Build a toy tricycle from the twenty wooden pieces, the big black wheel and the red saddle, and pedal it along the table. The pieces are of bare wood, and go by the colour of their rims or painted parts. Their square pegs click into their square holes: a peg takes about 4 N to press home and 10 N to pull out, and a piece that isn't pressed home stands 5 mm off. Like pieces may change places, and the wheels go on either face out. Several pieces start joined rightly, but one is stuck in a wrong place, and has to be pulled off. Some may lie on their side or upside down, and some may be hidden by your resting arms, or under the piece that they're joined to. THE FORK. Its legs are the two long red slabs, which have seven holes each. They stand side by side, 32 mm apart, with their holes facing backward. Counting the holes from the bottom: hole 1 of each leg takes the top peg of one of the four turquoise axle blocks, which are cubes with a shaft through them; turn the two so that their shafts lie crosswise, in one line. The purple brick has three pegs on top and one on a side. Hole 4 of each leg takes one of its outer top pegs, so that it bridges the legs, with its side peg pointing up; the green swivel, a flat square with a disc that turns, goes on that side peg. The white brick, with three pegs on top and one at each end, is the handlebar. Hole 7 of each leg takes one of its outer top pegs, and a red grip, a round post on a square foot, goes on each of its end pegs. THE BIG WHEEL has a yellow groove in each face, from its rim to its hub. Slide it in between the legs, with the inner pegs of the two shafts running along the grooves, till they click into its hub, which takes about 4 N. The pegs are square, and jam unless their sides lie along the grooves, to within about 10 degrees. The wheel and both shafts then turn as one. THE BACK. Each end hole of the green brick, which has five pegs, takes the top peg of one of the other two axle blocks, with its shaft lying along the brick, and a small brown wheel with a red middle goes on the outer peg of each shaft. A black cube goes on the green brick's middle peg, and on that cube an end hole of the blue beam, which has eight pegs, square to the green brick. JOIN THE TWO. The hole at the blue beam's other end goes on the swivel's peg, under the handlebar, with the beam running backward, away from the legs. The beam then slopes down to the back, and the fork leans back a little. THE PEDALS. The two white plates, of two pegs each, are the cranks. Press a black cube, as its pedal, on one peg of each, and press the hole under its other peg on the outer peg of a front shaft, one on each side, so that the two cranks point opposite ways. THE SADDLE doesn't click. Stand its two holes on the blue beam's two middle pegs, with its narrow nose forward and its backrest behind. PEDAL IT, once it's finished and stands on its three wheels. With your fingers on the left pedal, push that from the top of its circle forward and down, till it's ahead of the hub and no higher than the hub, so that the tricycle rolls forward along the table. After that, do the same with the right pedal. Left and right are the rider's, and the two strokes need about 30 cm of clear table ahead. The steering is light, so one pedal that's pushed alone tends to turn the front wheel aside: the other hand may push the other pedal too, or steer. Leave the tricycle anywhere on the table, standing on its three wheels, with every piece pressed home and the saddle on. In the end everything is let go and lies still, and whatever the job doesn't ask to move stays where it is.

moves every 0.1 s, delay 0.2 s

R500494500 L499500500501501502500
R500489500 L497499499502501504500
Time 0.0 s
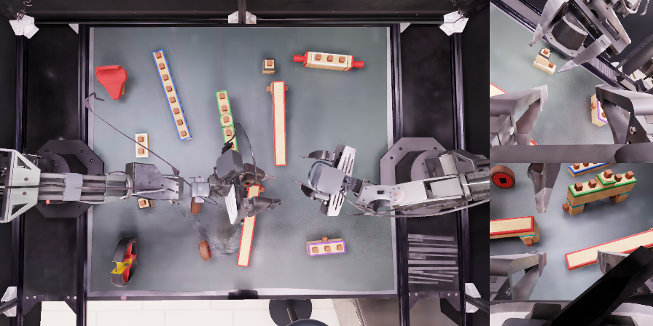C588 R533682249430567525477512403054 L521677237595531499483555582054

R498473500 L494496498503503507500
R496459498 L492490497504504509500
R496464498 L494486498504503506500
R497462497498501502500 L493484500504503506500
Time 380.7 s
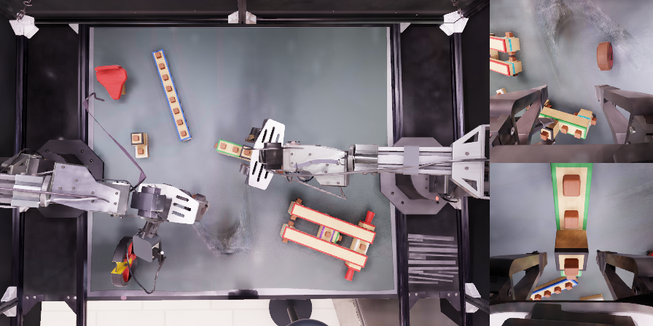C588 R502692260464593511528500596053 L476679230542590490587457476053

L498506498
L498506499
L498506499
L498506499
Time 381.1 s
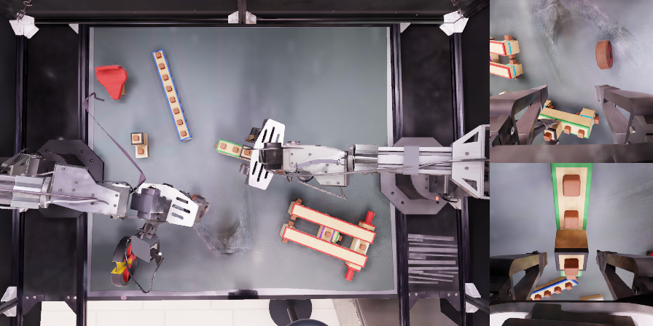C588 R502692260464593511528500596053 L476679230542590491586457471053

L497507499
L497507499
L498506499
L498506499
L498506499
L498506499
L498506499
L498506499
L499505499
L499504500
L499502500
hold
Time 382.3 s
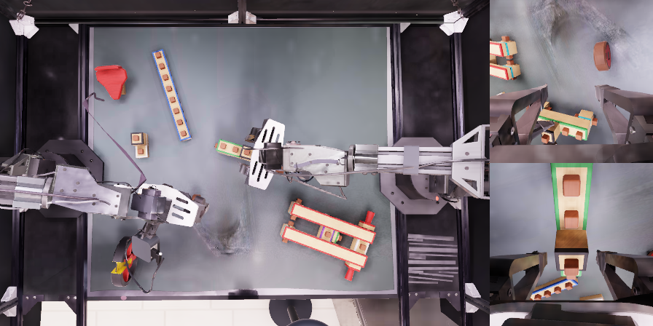C588 R502692260464593511528500596053 L475681229541591491586458472053

hold
L499503499503507500500
L497506498506513500500
L496508498509517500500
L496508498509518499500
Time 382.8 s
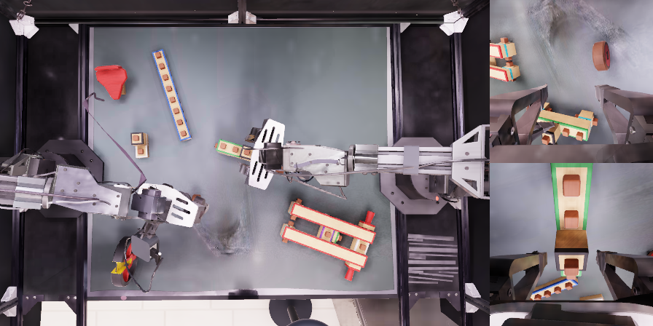C588 R502692260464593511528500596053 L475681229541591491585459467053

L495509498509519500500
L496509499509519500500
L495509498510519500500
L495510498510519500500
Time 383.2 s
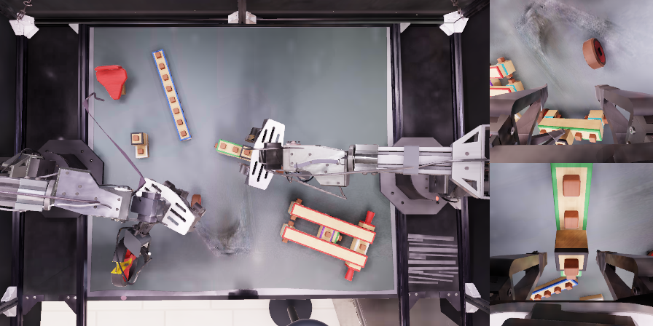C588 R502692260464593511528500596053 L474684228539592492575463445053

L495510498509519500500
L496510499509519500500
L496509499509519499500
L495510499509519500500
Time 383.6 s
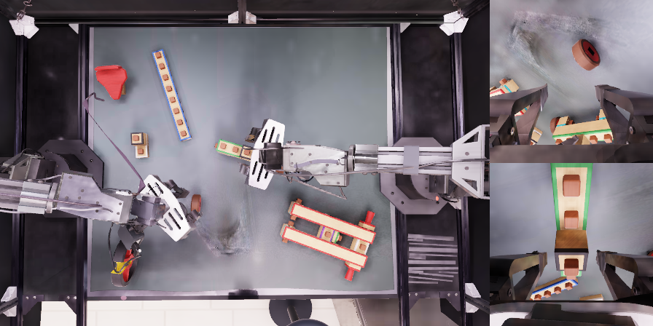C588 R502692260464593511528500596053 L472687227538592494560470425053

L495510499509519500500
L494510499509519500500
L495510498509519500500
L494511499509520501500
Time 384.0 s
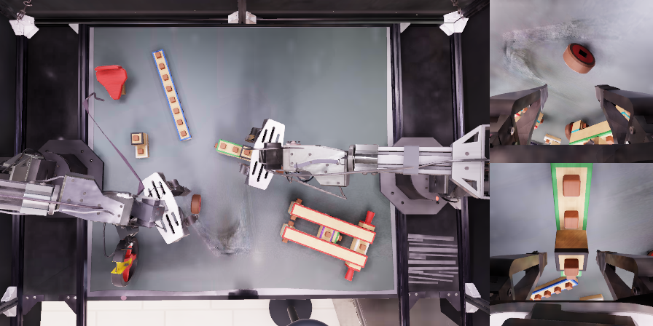C588 R502692260464593511528500596053 L471690227537593495540479411053

L494511499509519501500
L495510500509517501500
L496508500507513501500
L495508500506513501500
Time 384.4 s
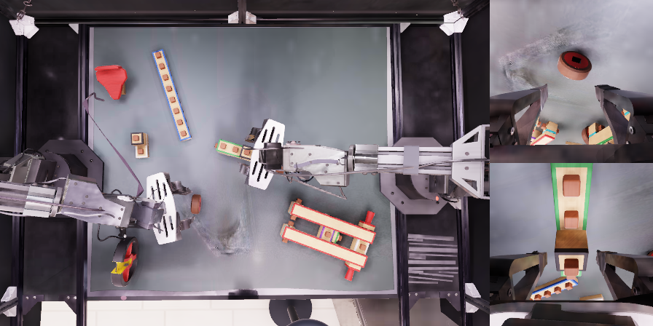C588 R502692260464593511528500596053 L469692226536593496521487403053

L495508500506514501500
L496508500506512501500
L496507500505510501500
L497505500504508500500
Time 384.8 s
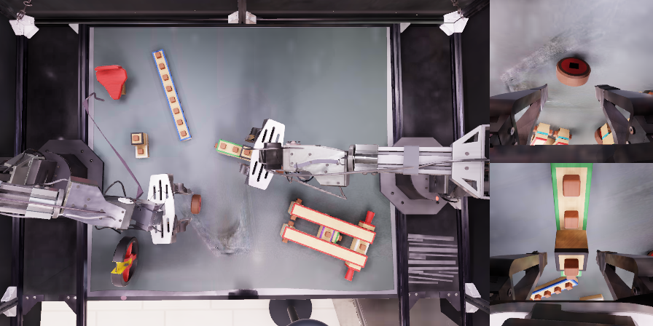C588 R502692260464593511528500596053 L468695226535594497504495400053

L497504501502505501500
L498503501502503501500
L498502502
L498502502
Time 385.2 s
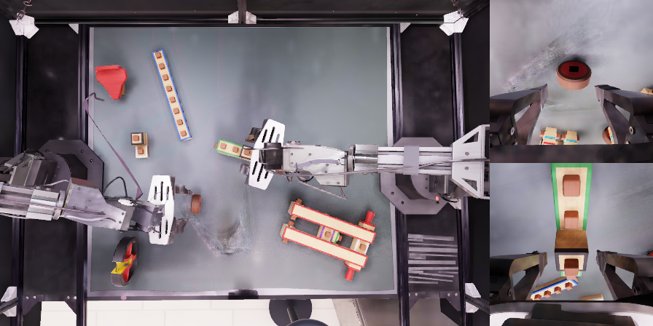C588 R502692260464593511528500596053 L467696225535594497497498400053

L498502501
L498502501
L498502501
L498502501
L499501501
L499501501
L499501501
L500501502
L499501501
L499501501
L499501501
hold
L499501501
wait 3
R500503500 L500501501
R500506501 L501502501
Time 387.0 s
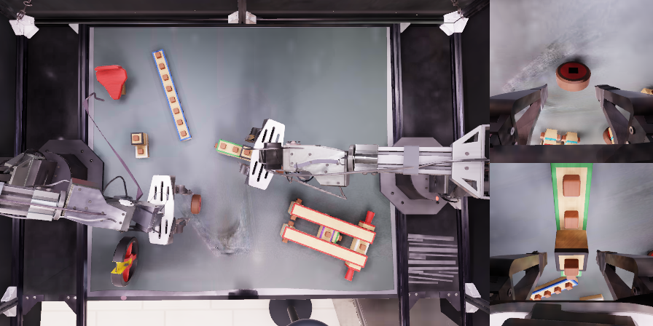C588 R502692260464593511528500596053 L467697226534594498496499400053

R500507501 L501502500
R499508500 L503503500
R498508501 L504504501500501500500
R498509501 L506504500
R498506501 L504502501
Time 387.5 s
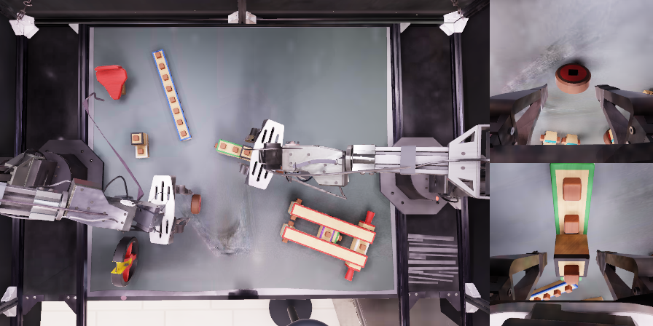C588 R502694260464593511528500596053 L467698225533594498495500400053

R498506501 L505500501
R497507501 L506500501
R497508501 L507501502
R496507502 L508501502499500498500
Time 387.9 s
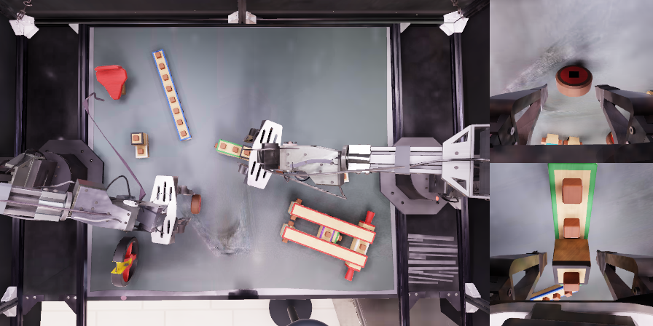C588 R501696260464593511528500596053 L467699225533594498494500400053

R496507502 L508500501
R497504502 L507499502
R496504501 L506499502
R496505501 L507500502
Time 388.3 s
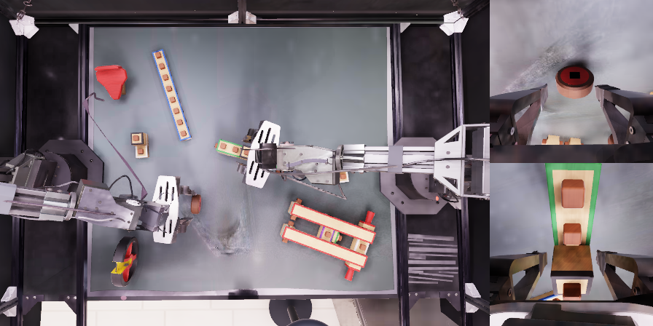C588 R501699260465593511528500596053 L468701225533594497493500400053

R495507501 L507501502500500499500
R495506502 L508500502
R496504502 L508498502
R495502502 L508498502
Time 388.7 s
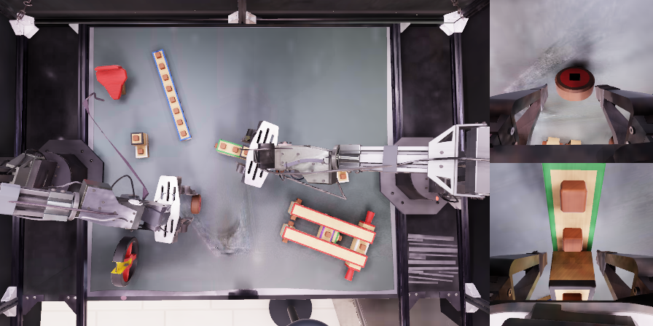C588 R500702260465593511528500596053 L469702225533594497492500400053

R494503501 L508498502
R495501501 L508497502
R496498501 L507496502
R495496500 L507495502
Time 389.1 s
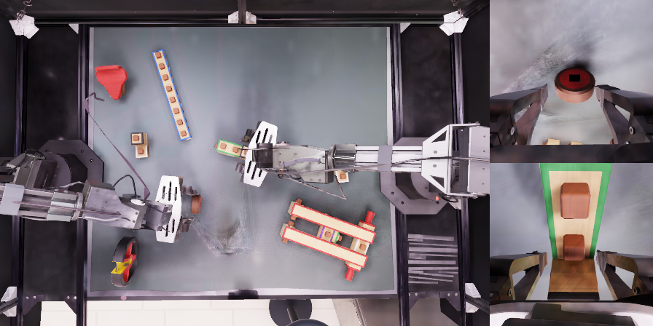C588 R500704261465593511528499596053 L469703225533595497492500400053

R496496500 L507495502
R495496500 L505496502
R495496500 L503498501
R496496501 L502498501
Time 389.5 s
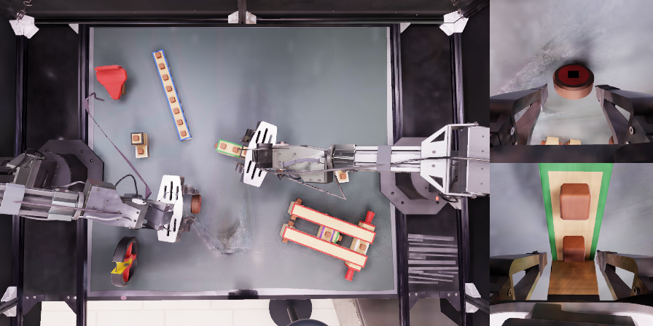C588 R500705261465593511528499596053 L470703225533594497493500400053

R496495501 L502498500
R496495500 L502499500
R496496500 L502498500
R496496500 L502498500
R496496500 L502498500
R497497500 L502498500
R499498501 L502498500
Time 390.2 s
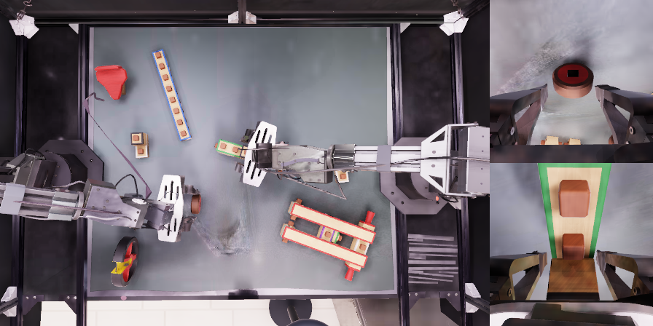C588 R499704261465593511528500596053 L470702225534594497493500400053

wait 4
L500500500
L500502501
L500503500
L499504501
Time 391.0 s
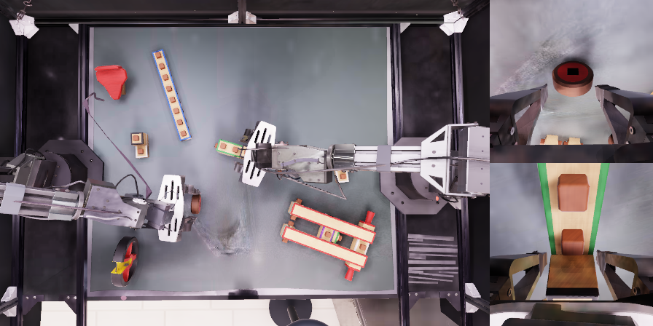C588 R499704261464593511528500596053 L471702225534594497493500400053

L498504501
L497504501
L496505501
L497504500
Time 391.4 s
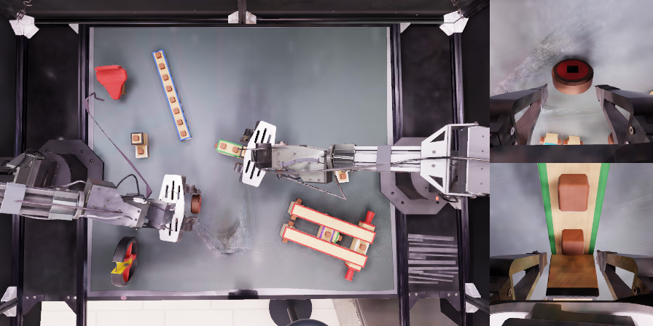C588 R499704261464593511528500596053 L472702226535594497493499400053

L497504500
L496504501
L497504500
L496504501
L496504501
L497504500
L496504501
L496504501
L496504501
L496504501
L496504501
L496504501
L498503500
L498502500
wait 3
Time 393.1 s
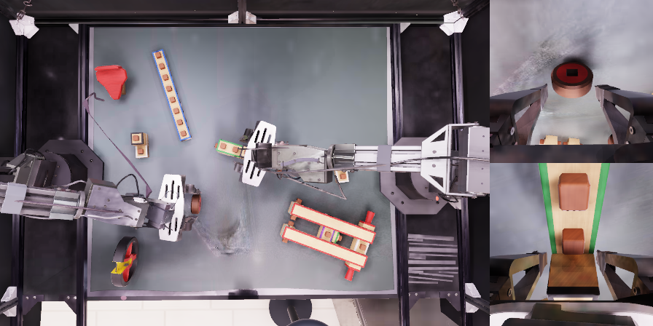C588 R499704261464593511528500596053 L471703226534594497493500400053

hold
L499503500
L500504500
L500505499
L500505500
L500506500
L500506500
L499506500
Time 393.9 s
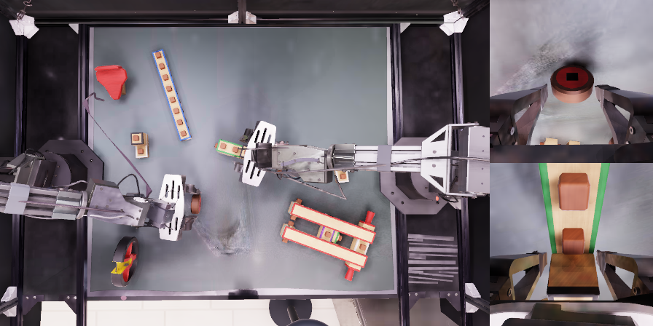C588 R499704261464593511528500596053 L471704226534594497493500400053

L499506500
L499506500
L499506500
L499506500
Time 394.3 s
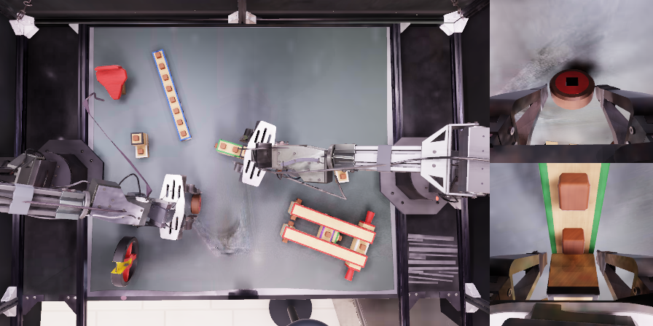C588 R499704261464593511528500596053 L471707226534594497492500400053

L500506500
L500504500
hold
hold
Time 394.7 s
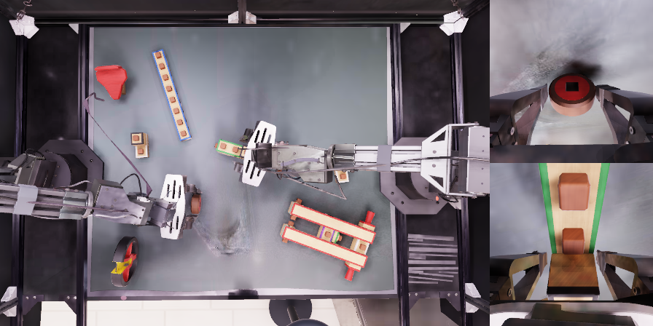C588 R499704261464593511528500596053 L471708226534594497492500400053

hold
hold
hold
R499500500500500500460 L500500500500500500460
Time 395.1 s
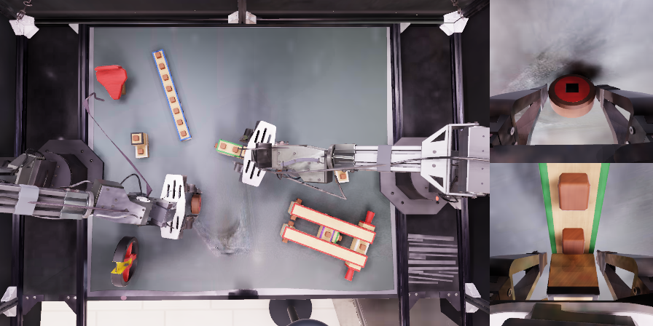C588 R499704261464593511528500596053 L471709226534594497492500400053

R500501500500500500460 L500499500500500500460
R499500500500500500460 L500499500500500500460
R500501500500500500470 L500499500500500500460
R500501500500500500470 L500500500500500500460
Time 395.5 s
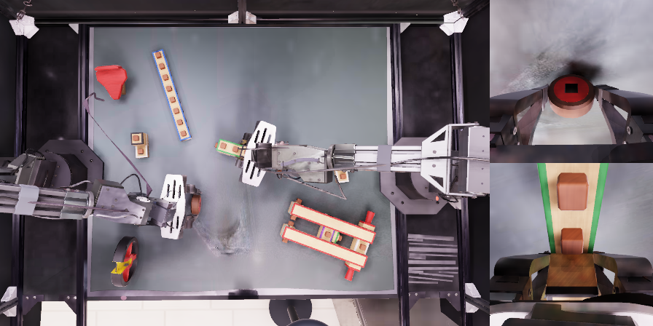C588 R499704261464593511528500596031 L471709226534594497493500400051

R500500500500500500470
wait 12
R500497500 L500496500
R499491500 L500491499
R500481494500499500490 L502479500501499499490
R500470489501497500490 L505468501501499497490
R500468476502493501490 L511464502503497494490
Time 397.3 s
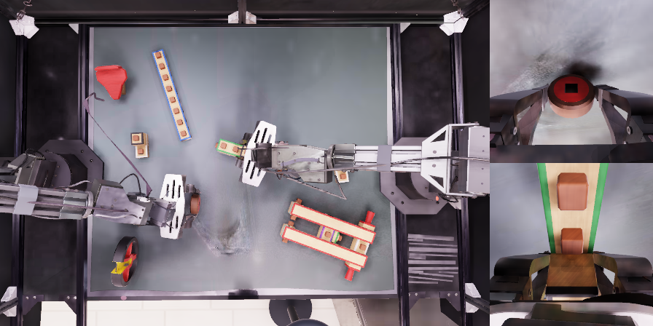C588 R499704261465593511528500596031 L470709226533594497493500400051

R500471464502491501490 L514466502505496492490
R500478464502490501490 L513471500505497492490
R500479463503490501490 L512477499504499494490
R501479462503490500490 L510482499503499495490
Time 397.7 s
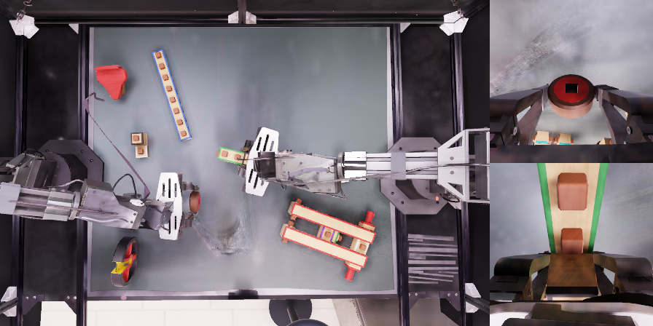C588 R500695254466593510522498597031 L472699229537593504499505400051

R501479461503490500490 L509485498503499495490
R500484472502494501490 L507487496501500496490
R500486477502495501490 L506490495500501497490
R500486479502495501490 L506490495500501497490
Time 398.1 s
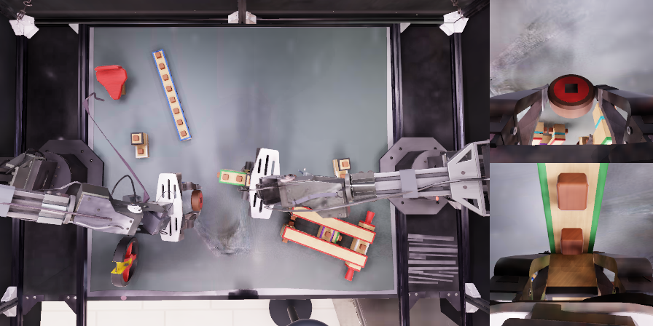C588 R502691242466594509511494599031 L473696230540591509502509400051

R500485479502494501490 L505491496
R499487479501494501490 L505491495
R499489482501496502490 L505492495
R499489486501497502490 L505492495
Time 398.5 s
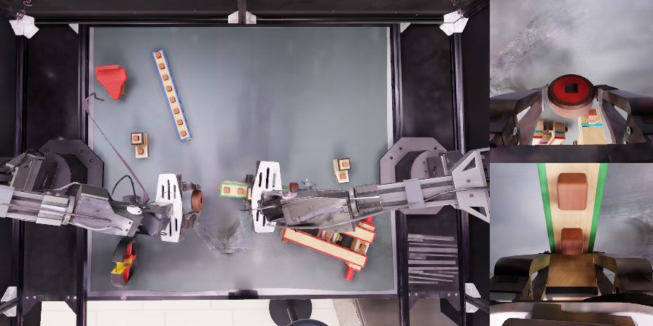C588 R502688236466594509506492600031 L473696230540591510502510400051

R498491490501497502490 L505491495
R498491491 L505492495
R498491491500498501490 L505492495
R499491489501497501490 L505492495
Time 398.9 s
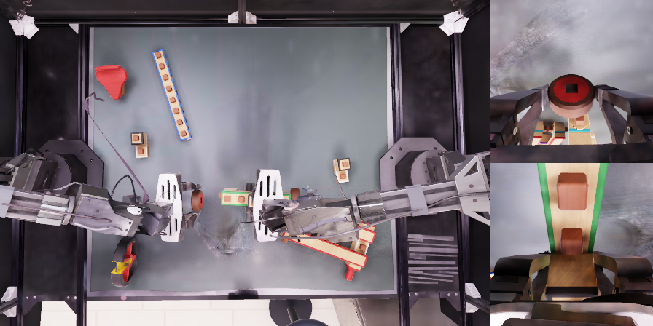C588 R503687232466594509503491600031 L473696230540591510502510400051

R499491487501497501490 L505492495
R499492490500497501490 L505492495
R498492493 L504493496
R498494496 L503494496
